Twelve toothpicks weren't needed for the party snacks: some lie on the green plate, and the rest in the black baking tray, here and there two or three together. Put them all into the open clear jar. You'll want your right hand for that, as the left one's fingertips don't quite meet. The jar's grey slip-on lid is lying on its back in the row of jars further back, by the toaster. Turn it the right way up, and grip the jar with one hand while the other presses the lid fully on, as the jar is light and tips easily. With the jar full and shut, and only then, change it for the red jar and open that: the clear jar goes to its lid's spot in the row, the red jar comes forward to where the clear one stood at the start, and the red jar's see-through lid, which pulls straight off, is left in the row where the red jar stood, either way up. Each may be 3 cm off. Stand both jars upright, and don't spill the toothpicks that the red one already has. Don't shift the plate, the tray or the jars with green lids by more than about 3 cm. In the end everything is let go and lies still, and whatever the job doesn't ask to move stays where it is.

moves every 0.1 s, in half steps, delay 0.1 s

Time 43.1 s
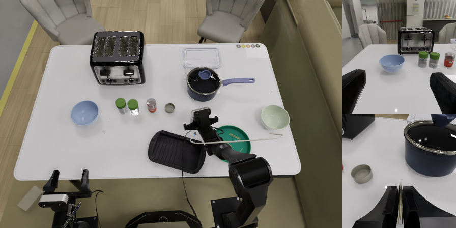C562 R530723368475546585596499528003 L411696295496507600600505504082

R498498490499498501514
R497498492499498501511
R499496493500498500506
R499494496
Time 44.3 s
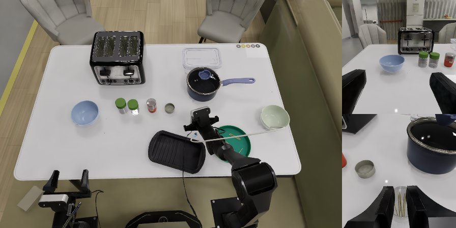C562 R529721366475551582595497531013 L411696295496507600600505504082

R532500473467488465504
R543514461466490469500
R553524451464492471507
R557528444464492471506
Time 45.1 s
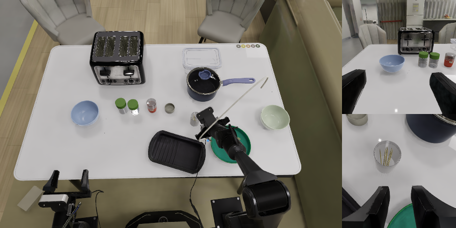C562 R544722351488583555585480548028 L411696295496507600600505504082

R550534443456486479505
R540534447455486484500
R533538452453484485500
R531546452449482486500
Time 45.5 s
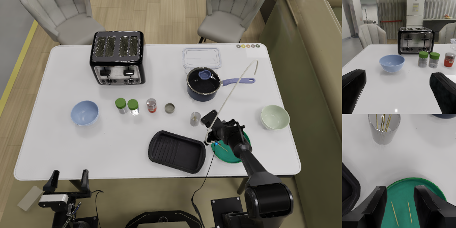C562 R552723344494592540578480558033 L411696295496507600600505504082

R519544460459488491500
R517546460459488493500
R515544462460488495500
R514546460460488495500
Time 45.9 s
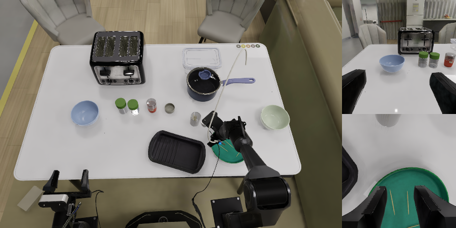C562 R555726341497596526573484567033 L411696295496507600600505504082

R509540462465492496500
R508536463466492498500
R509536462465492499500
R511538460463490498500
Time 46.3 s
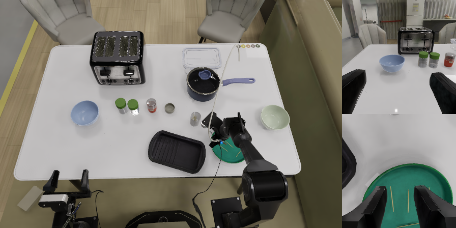C562 R556729340498598518569488571033 L411696295496507600600505504082

R509538459462490499500
R508536457463492498500
R505528458467496499500
R502524460472498500500
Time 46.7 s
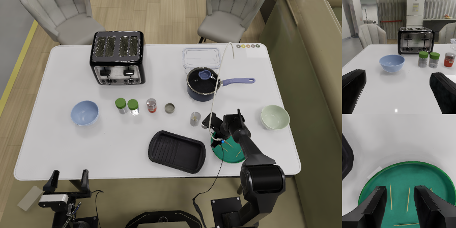C562 R557732339499600510565493576033 L411696295496507600600505504082

R502520463475498500500
R502520463476498502500
R502520460476500502500
R502520460476500502500
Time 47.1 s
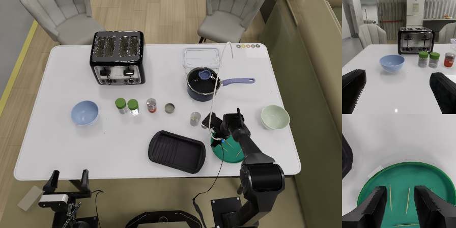C562 R558732339499600508564494577033 L411696295496507600600505504082

R501516465480500500500
R500510475486500500500
R498504482490502502500
R498502487493502501500
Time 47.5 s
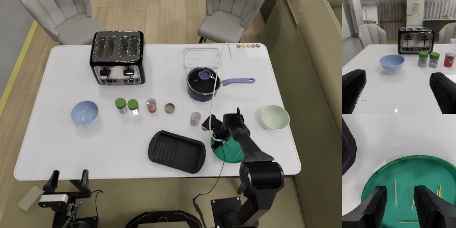C562 R558734336499600501564500577033 L411696295496507600600505504082

R499500493
hold
hold
hold
